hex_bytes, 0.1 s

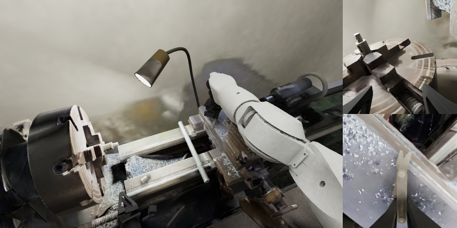R 241 672 617, 17 97 -16, -84 23 49, 11. L -187 690 211, -48 -8 88, -27 96 -6, 61. Base. Camera 787, 0 73 69, 100 0 0

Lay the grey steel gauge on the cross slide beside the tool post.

8008008008027FC7F0FFF800800800800800800520800800800
